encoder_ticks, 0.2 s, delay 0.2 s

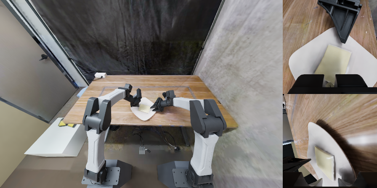R joints 6 123 78 -15 -44 39, 420 -65 43, 28 73 -62, -22 -58 -79, 34. L joints -13 128 99 -43 41 65, 451 66 45, 9 -69 -72, -99 -11 -3, 0. Camera 30 15 650, 69 3 -72, 2 -100 -2
2118,3447,2935,1874,1544,2493,34,1904,3500,3176,1559,2514,2785,0

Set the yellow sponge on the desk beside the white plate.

2122,3459,2952,1876,1545,2497,35,1898,3522,3195,1575,2499,2770,0
